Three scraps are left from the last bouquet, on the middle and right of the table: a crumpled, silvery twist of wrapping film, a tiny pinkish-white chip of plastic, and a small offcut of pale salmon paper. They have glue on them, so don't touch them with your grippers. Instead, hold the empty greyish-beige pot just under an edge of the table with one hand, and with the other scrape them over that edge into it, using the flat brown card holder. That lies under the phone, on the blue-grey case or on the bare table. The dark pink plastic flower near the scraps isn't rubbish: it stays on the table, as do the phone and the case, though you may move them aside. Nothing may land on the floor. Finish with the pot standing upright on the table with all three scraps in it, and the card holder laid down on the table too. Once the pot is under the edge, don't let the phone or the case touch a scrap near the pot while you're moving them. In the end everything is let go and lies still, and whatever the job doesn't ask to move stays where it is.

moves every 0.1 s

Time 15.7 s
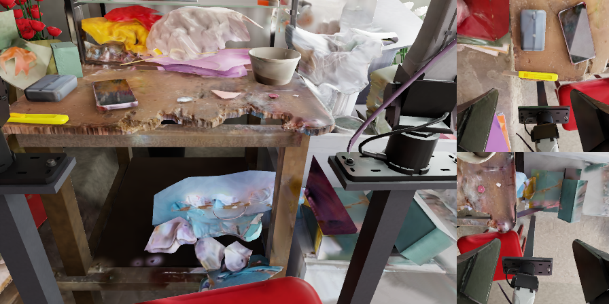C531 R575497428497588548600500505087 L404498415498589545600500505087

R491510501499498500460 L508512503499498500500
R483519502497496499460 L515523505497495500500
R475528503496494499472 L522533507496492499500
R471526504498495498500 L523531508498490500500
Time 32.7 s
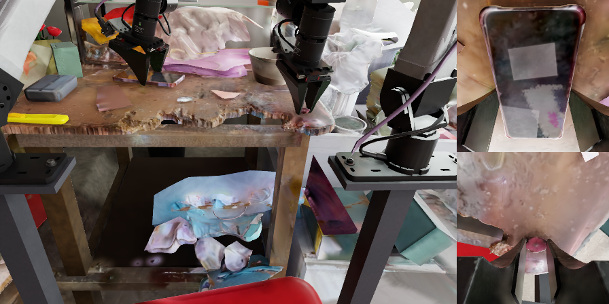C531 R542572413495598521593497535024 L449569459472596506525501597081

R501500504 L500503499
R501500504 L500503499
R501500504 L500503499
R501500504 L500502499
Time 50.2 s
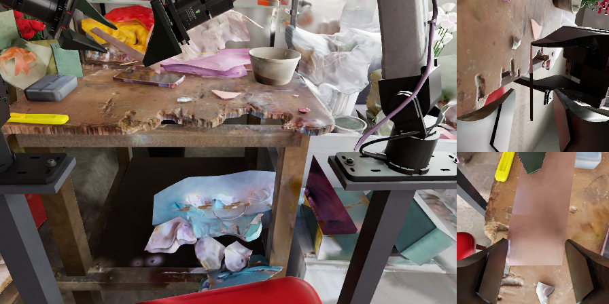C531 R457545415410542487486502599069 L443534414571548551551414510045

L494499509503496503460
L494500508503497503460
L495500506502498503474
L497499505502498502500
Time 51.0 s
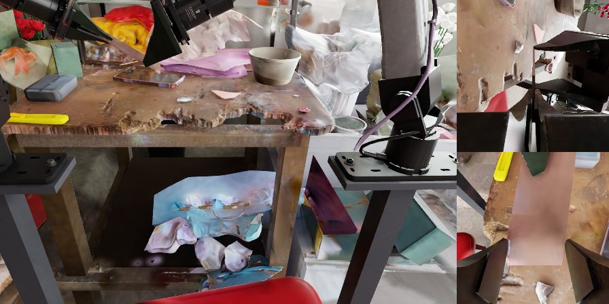C531 R457545415410542487487502599069 L443535416569549553552415510002

R500501499500499500516 L499498503
R500501499500499500515 L499498503
L501498499
L501498498
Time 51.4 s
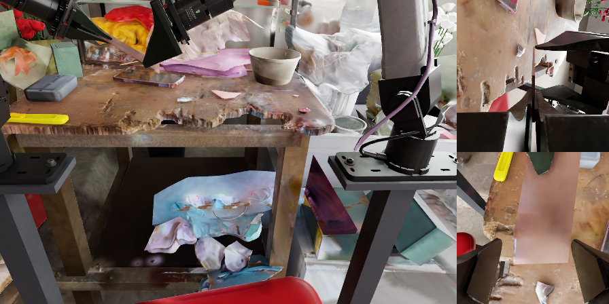C531 R457545415410543487487502599084 L442535417567550555553416510002

L501498498
L501498498
R511493501 L501498498
R521486503499501500500 L501498498
R537482508497510499476 L501498498
R550477514496519499476 L501498498
R555478518496528499485 L501498498
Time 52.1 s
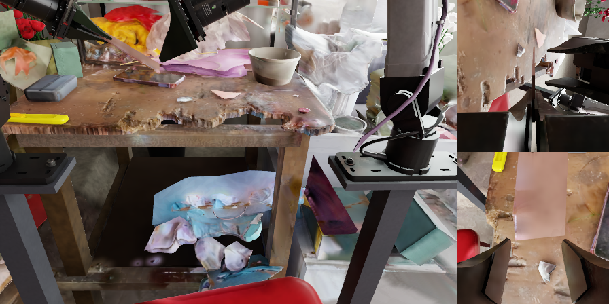C531 R467543417410544494496506600061 L442535417567550555553416510002

R552484523495535498500 L501498498
R550492527494539497500 L501498498
R549494531494542497500 L501498498
R551492534495544497500 L501498498
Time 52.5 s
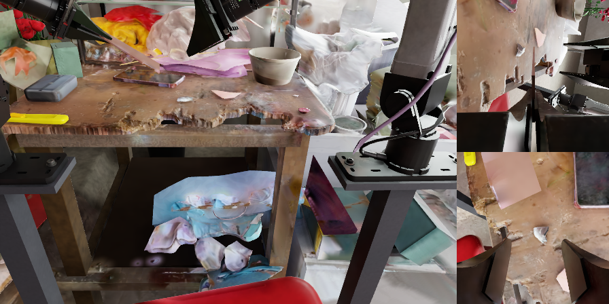C531 R482542423416550519529513595061 L442535417568550555553416510002

R552489535496544497500 L501499498
R554490535496545497500
R557494532494545496500
R561499529493545496500
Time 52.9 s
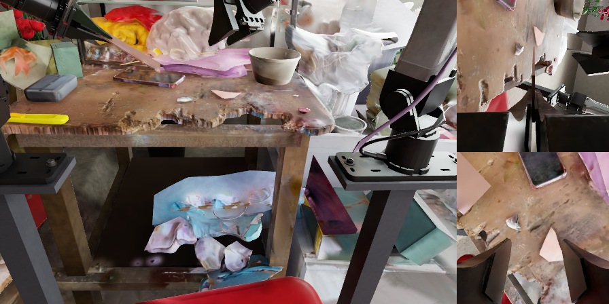C531 R496539432430554546563515576061 L442535416568549554553416510002

R563501527492545495500
R564501526492546495500
R564500525493546495500
R564498527494546496500
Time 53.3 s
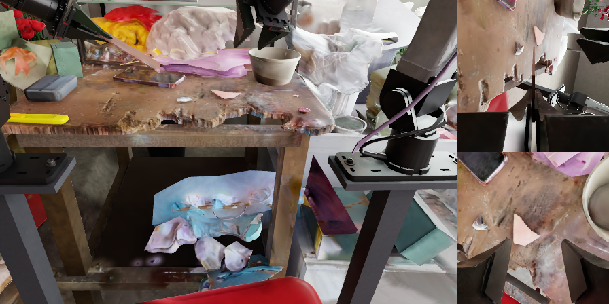C531 R512543439456565562588516545061 L442535416568549554553416510002

R563493529496546497500
R563490534497546499486
R562493536498546501486
R562503537497546502491
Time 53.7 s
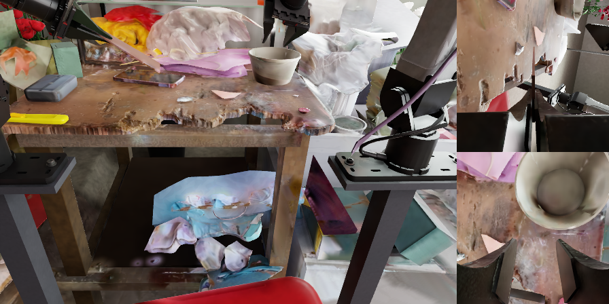C531 R529542449484569571598517506047 L442535416568549554553416510002

R561511535497545503500
R553509531498539504500
R545504527500533504500
R530497519503523502500
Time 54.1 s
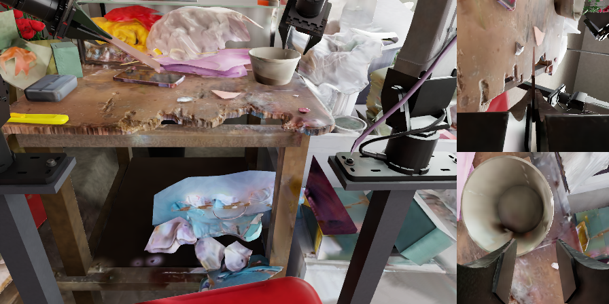C531 R543548458505573568594520472047 L442535416568549554553416510002

R518494512504515500500
R512493507504510499500
R510493507503508498500
R510493506503507498500
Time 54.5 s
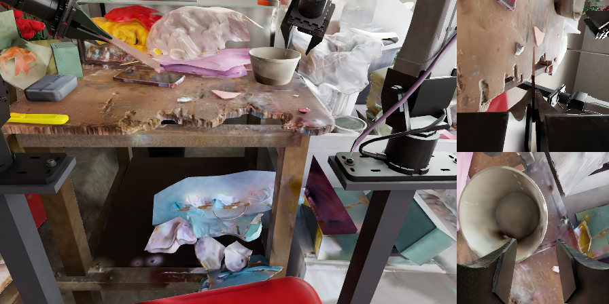C531 R544547459508573568592521467047 L442535416568549554553416510002

R510493506503507498500
R509494505503505498500
R507496504502504498500
R504497503
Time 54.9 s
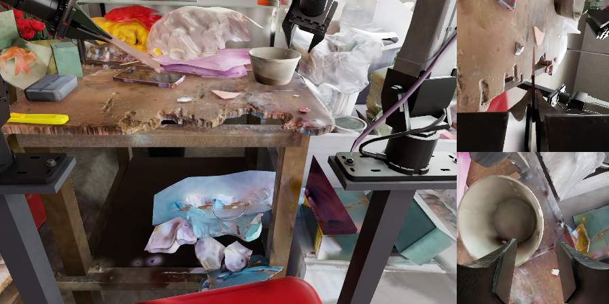C531 R546546460512572569591520463047 L442535416568549554553416510002

R503497502
hold
hold
hold
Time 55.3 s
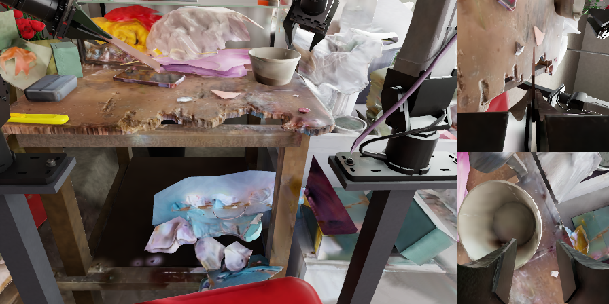C531 R547546460514571569590520462047 L442535416568549554553416510002

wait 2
R501511505
R503521510
R503530514
R501534515
R497533512501497501500
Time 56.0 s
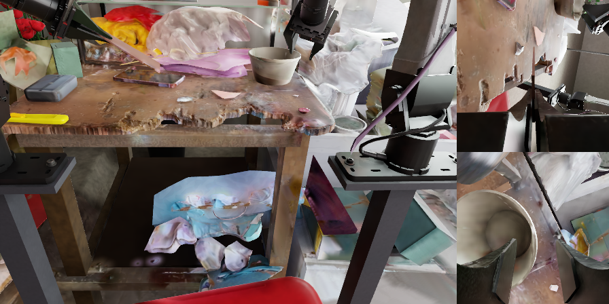C531 R549553465516572568589519459047 L442535416568549554553416510002

R495532510501496501500
R495523506501496501500
R495514502501496501500
R495508499501496501500
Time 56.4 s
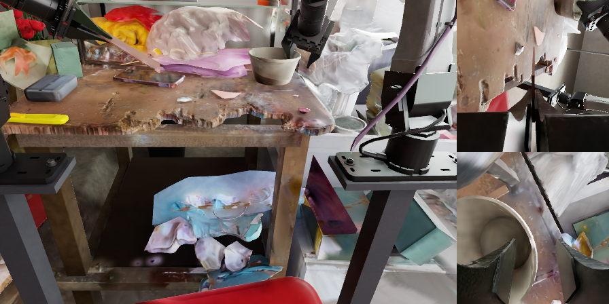C531 R549558467516571569589520459047 L442535416568549554553416510002

R496508498500496501500
R496509496500496501500
R496509495499496500500
R497508496499496500460
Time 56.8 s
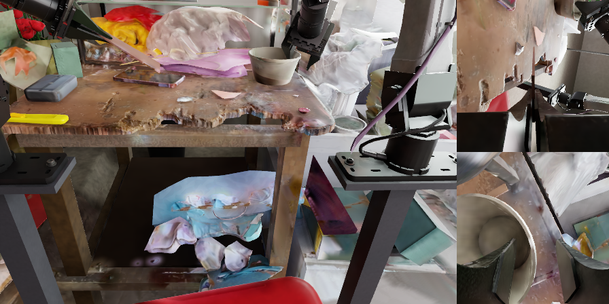C531 R549559467515571569589520460039 L442535416568549554553416510002

R496503498500497501460
R497502500500498501470
R498502499499499500493
R499502498499499500493
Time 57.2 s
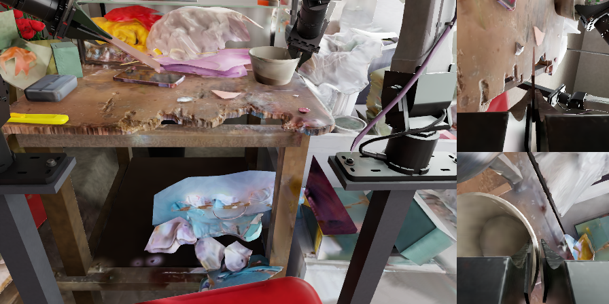C531 R548559467513570570590521462008 L442535416568549554553416510002

R500502498499500500493
R501492491
R502481484
R506467473
R509453464
R510451465
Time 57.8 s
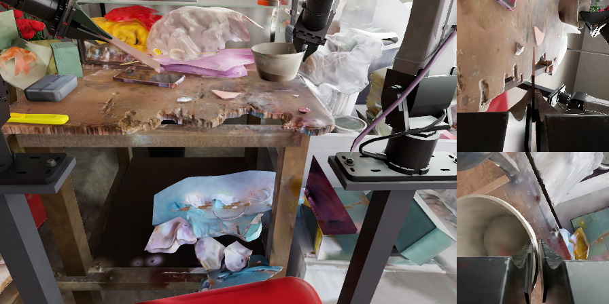C531 R550552461513571570590521462007 L442535416568549554553416510002

R510456468
R507476476
R505490483497500499494
R503496490
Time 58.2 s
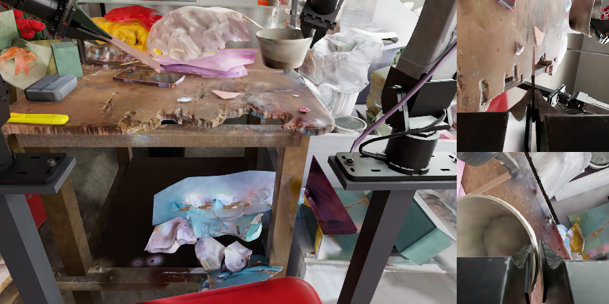C531 R551545455513571570590521463007 L442535416568549554553416510002

R503495493
R502493495
R502492496
R502491497
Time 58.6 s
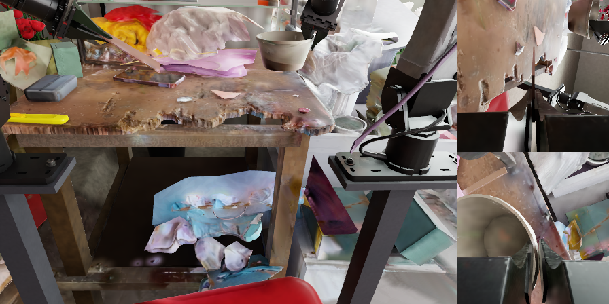C531 R551545454513572568591520462007 L442535416568549554553416510002

R501492499
R501494500
R501497501
R500498501
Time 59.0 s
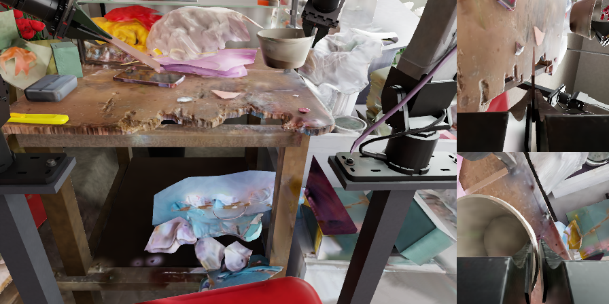C531 R552544453513571569591520463007 L442535416568549554553416510002

R500498501
R500498502
R500498502
R500498502
R500498502
R500498502
R500498502
R500498502
R513498500500493500494
R525498499500486500494
R539499497500477501494
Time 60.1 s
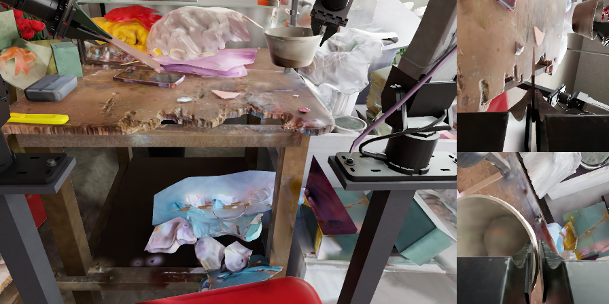C531 R559542454511572569591520465007 L442535416568549554553416510002

R540502494500468501494
R536506493500461501494
R531506493501457502494
R528507492501454503494
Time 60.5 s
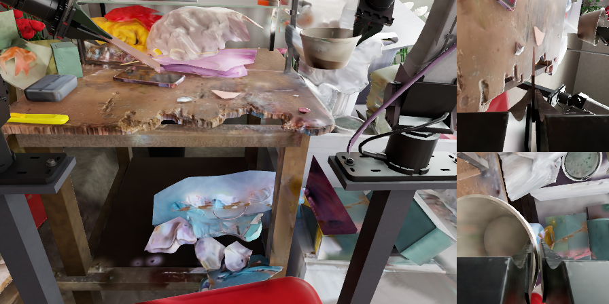C531 R578542452494572570597520487007 L442535416568549554553416510002

R527508493500453503494
R526517494500453504494
R524525492500454505494
R511544490499462506494
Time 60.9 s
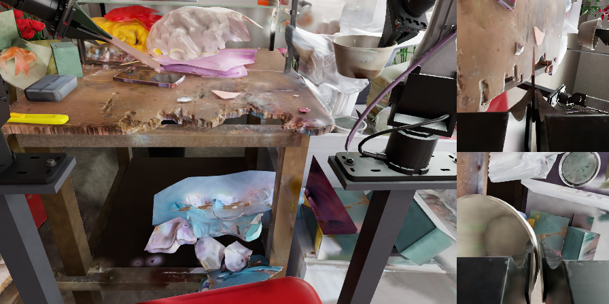C531 R594546452472573563596519521007 L442535416568549554553416510002

R500556489500470507494
R487563490500479507494 L508501507500502500499
R483567492501486507494 L517501514500503500499
R485566495501491507494 L525503523500505500499
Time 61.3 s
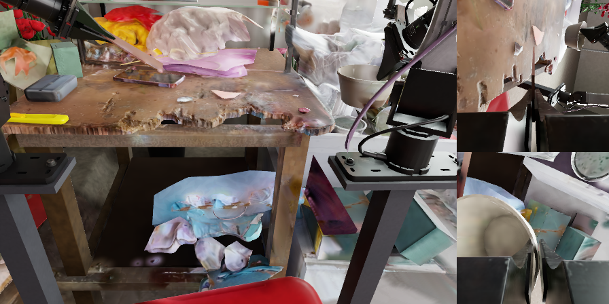C531 R594564449460574554590522537007 L445535417570549552553416508002

R489561499502494506494 L531503530500505500499
R491554502503496505494 L531504535500504501499
R491551501504496505494 L531505536501503501499
R484545499503497505494 L528511532
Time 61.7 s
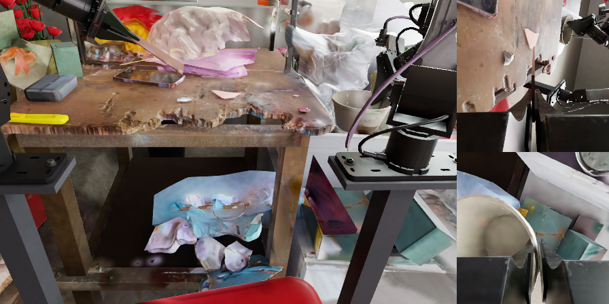C531 R594580449460573554590521538007 L455537425574550545554416504002

R478540498502497506494 L524517528501499501499
R468524496501497506494 L519521522
R461512497501497506494 L515522520
R455504495499497507494 L510514516502497500499
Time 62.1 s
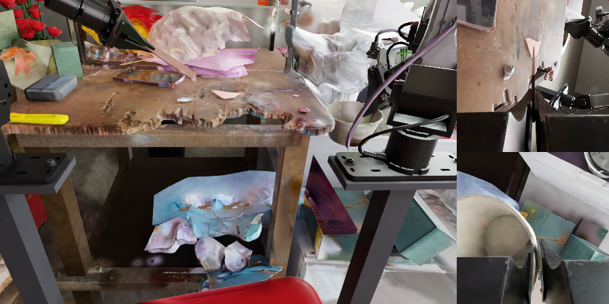C531 R589587449458572555589520541007 L461542430575550544554416504002

R456498494499499506494 L506510511
R461491496500500505494 L503507506
R464490497500501504494 L503508503
R474494497499501504494 L503510502
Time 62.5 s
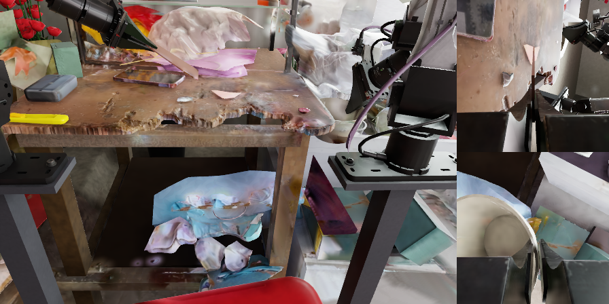C531 R579584449456571555588521542007 L461542432574548546553415502002

R483500495498501504494 L503510501497498501499
R490503493497501504494 L502510500497499501499
R491504492497501503494 L501508499
R490504492497500503494 L500505499
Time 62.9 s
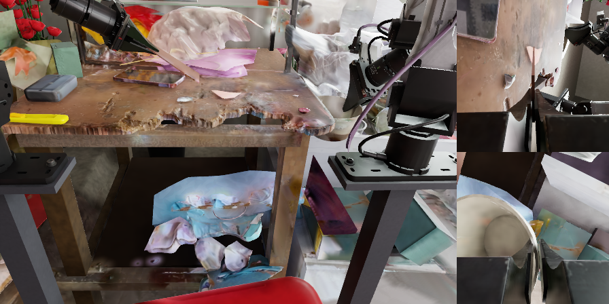C531 R578583449457571556588522541007 L462544433574549546554416504002

R490504492497500503494 L500503498
R491503493498499503494 L500502498
R493501496 L500501498
R496500498
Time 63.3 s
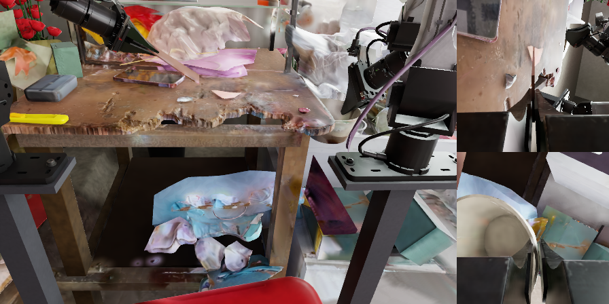C531 R576585447456571554588524540007 L462544433573550546554416504002

R497499500
R497499500
R497499500
R497499500
R498499500
R498499500
hold
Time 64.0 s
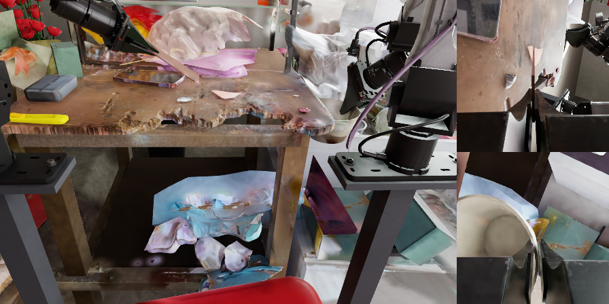C531 R576584447455571554588525541007 L462544433573550546554416504002

hold
hold
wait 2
L501508499
L502516499
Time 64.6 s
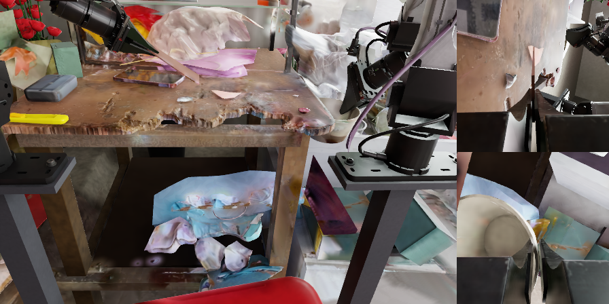C531 R576584447454571554588525541007 L462545432573550546554416505002

L503524500
L503526502
L504521505504500500499
L504515508505499499499
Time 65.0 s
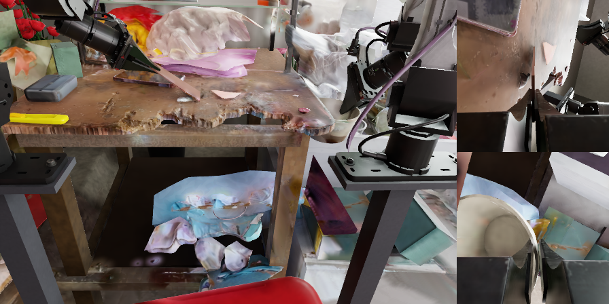C531 R576584447454571554588525541007 L463554431574551544554416507002

L516508509505500500499
L526508508503500500499
L536508507
L539508509501497502499
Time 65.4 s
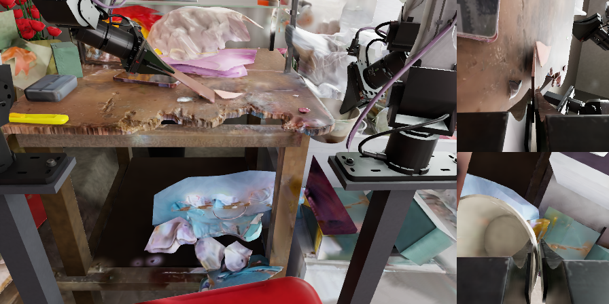C531 R576584447454571554588525541007 L472555430577548542552415502003

L540506512501495502499
L540507514501494503499
L539507515500494503499
L538507516500493504499
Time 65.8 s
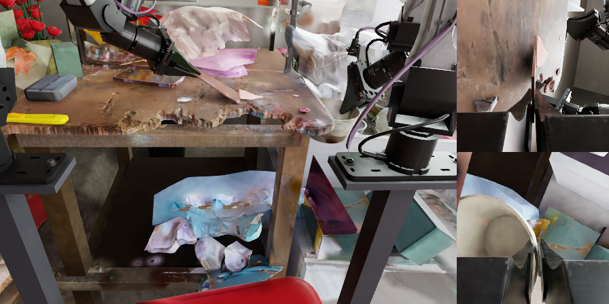C531 R576584447454571554588525541007 L487555431578547540551414501003

L538507516500493504499
L539507515501493504499
L539508514501493504499
L539508514500493504499
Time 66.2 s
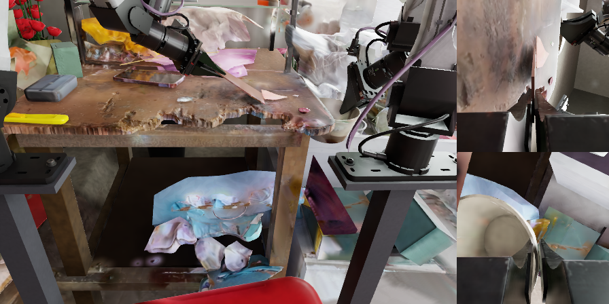C531 R576584447454571554588525541007 L501555432578547541552414501003

L537508514500493504499
L536508514500493504499
L532509513500494504499
L531509512499494504499
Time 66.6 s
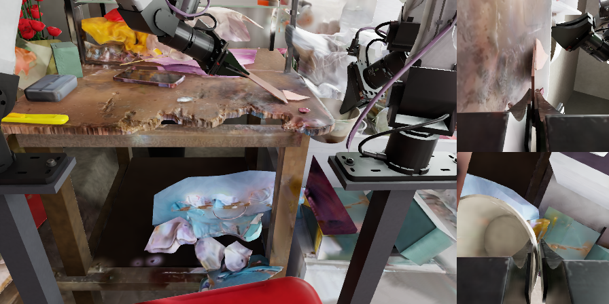C531 R576584447454571554588525541007 L514555433578547542552414500002

L529510511499494504499
L529510510499495504499
L530510509499495504499
L530510510499495505499
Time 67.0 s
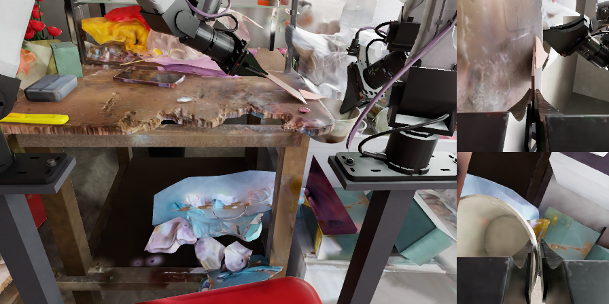C531 R576584447454571554588525541007 L525555434577547543551414501002

L519510509499495505499
L516510508499495505499
L514511508499496504499
L516511509499496504499
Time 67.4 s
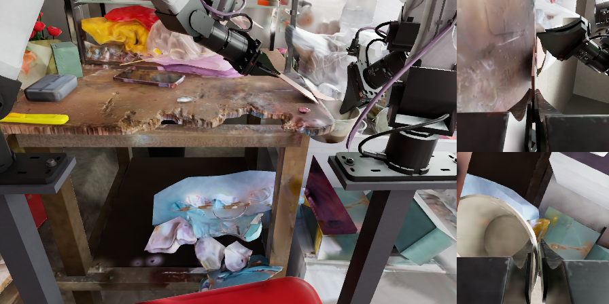C531 R576584447454571554588525541007 L531555435577547543552414501002

L513511507499496504499
L510511507499496504499
L508511507499496504499
L509512507499497504499
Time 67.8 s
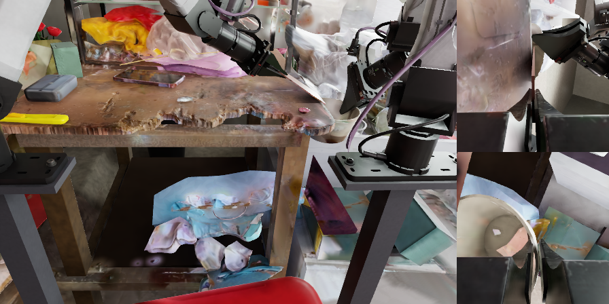C531 R576584447454571554588525541007 L535556435577547544552415501002

L509511506499497504499
L509509507500497504499
L509507508500497504499
L507506508500497503499
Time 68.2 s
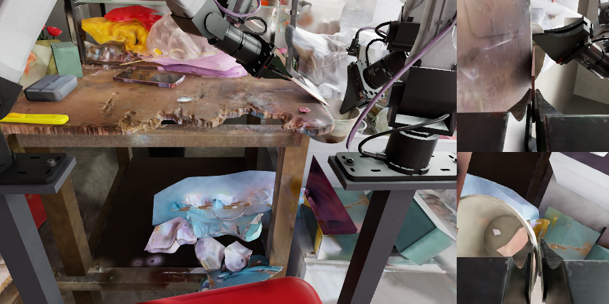C531 R576584447454571554588525541007 L538557435576549543553415503002

L504505508501497503499
L501504508501497502499
L501504508501497502499
L501504508501497502499
L501504508501497502499
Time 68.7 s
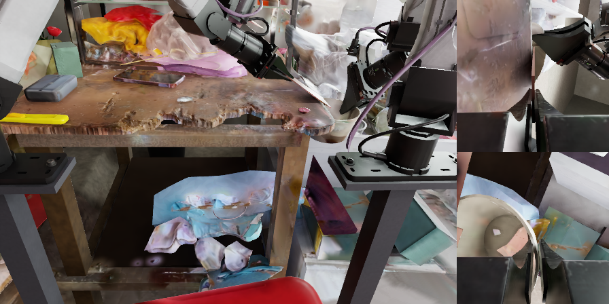C531 R576584447454571554588525541007 L539557436576549543553416503002

L500504507501497502499
L499503505501497502499
L498503504
L498503503
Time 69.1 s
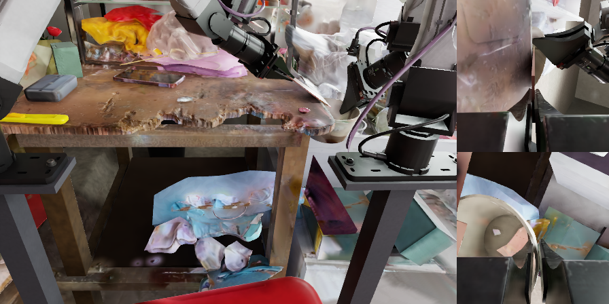C531 R576584447454571554588525541007 L539557437574549545554416503002

L498503502
L498503502
L498502501
L498503501
L498502500
L498502500
L499502500
L499502500
L499502500
L499502500
L499502500
L499502499
L499488500
L500474500
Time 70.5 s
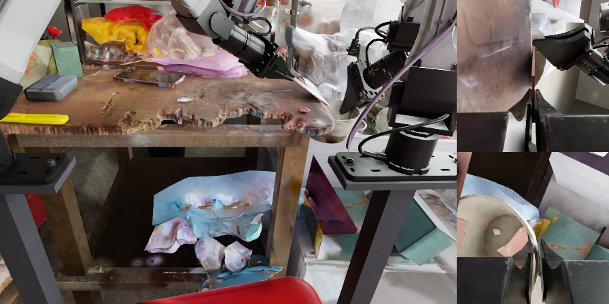C531 R576584447454571554588525541007 L539557437574550545555416504002

L500454499
L499436498
L481430495
L466428492503500495499
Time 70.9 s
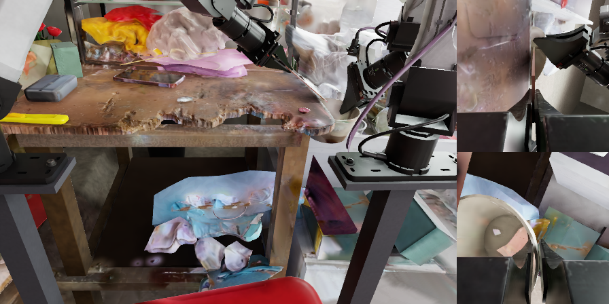C531 R576584447454571554588525541007 L536551436569557545560421508002

L449438489504500493499
L436455488504500492499
L432468486504501492499
L436470483504503491499
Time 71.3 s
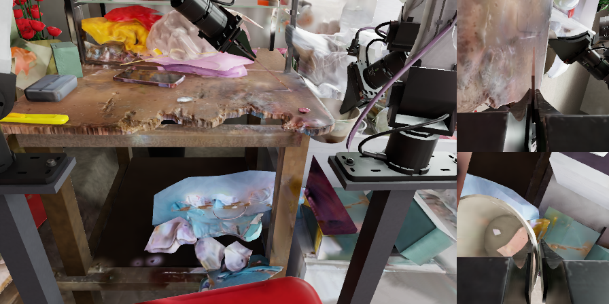C531 R576584447454571554588525541007 L512547434562561549563424515002

L442463483507505489499
L446457483509506487499
L446457484510506486499
L445461483510507487499
